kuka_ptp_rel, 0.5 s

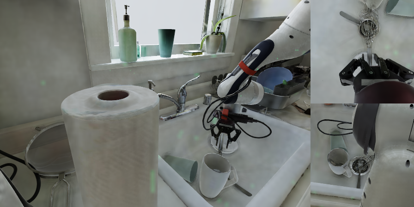R joints -10 34 2 -120 18 145 39, 524 -41 -132, -13 22 -97, 88 47 -1, 44. Camera 211 608 362, 73 -55 -40, -60 -80 1

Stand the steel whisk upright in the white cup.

PTP_REL {A1 -0.41, A2 1.00, A3 0.43, A4 0.37, A5 0.41, A6 0.43, A7 -0.56}
GRIP(35.5)
